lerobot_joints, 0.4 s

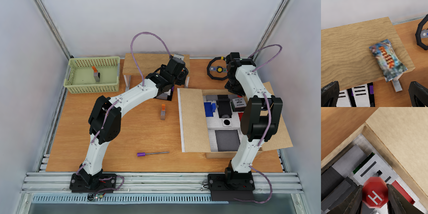R joints 0 109 94 -69 26 38, 385 -378 144, 10 -44 -89, -65 -71 27, 26. L joints -44 122 107 -23 -22 -15, 474 -64 203, 79 -23 -56, -30 -95 -2, 76. Camera -167 3 961, 50 0 -86, 0 -100 0
{"right_j1.pos": 0.2, "right_j2.pos": 109.4, "right_j3.pos": 94.5, "right_j4.pos": -68.9, "right_j5.pos": 26.0, "right_j6.pos": 38.4, "right_grip.pos": 28, "left_j1.pos": -44.0, "left_j2.pos": 122.5, "left_j3.pos": 107.4, "left_j4.pos": -22.5, "left_j5.pos": -22.4, "left_j6.pos": -14.9, "left_grip.pos": 82}

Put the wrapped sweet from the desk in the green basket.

{"right_j1.pos": 1.4, "right_j2.pos": 111.4, "right_j3.pos": 97.3, "right_j4.pos": -69.3, "right_j5.pos": 26.0, "right_j6.pos": 38.2, "right_grip.pos": 11, "left_j1.pos": -46.7, "left_j2.pos": 124.9, "left_j3.pos": 105.2, "left_j4.pos": -13.5, "left_j5.pos": -28.5, "left_j6.pos": -17.0, "left_grip.pos": 82}
